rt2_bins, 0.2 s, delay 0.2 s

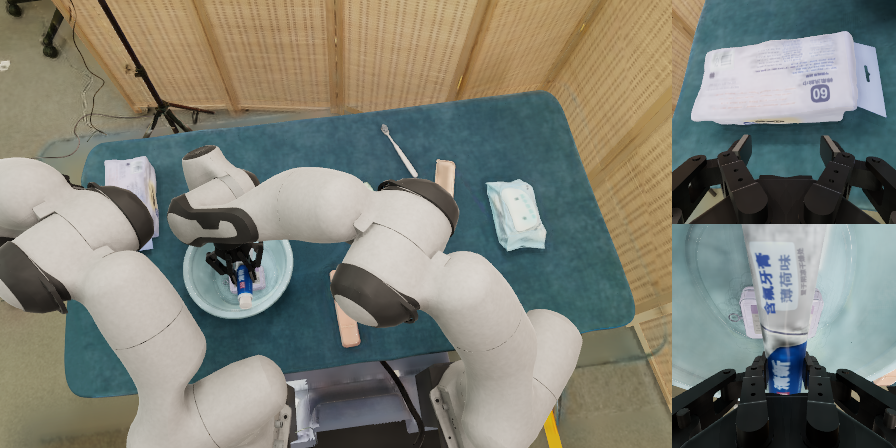R 304 243 81, -54 -8 -84, 10 -99 3, 30. L 524 637 101, 19 -48 -86, -98 -9 -17, 68. Camera -27 37 1142, 38 -2 -92, -10 -99 -2

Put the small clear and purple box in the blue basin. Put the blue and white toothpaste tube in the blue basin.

0 128 129 128 128 128 127 254 128 128 128 128 128 128 50
